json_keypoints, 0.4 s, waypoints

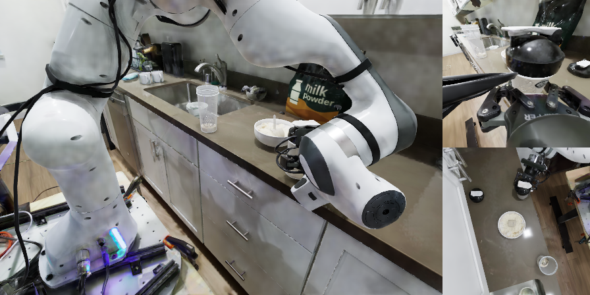R 513 -219 72, 59 74 -33, 77 -63 -3, 78. Camera -23 -494 432, 55 66 -51, 77 -64 0
{"arm": {"points": [442.7, -307.4, 111.9, 475.5, -187.9, 74.0, 551.3, -249.9, 70.6]}}

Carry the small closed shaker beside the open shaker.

{"arm": {"points": [417.9, -243.0, 128.2, 469.1, -137.1, 90.5, 514.1, -175.3, 90.5]}}
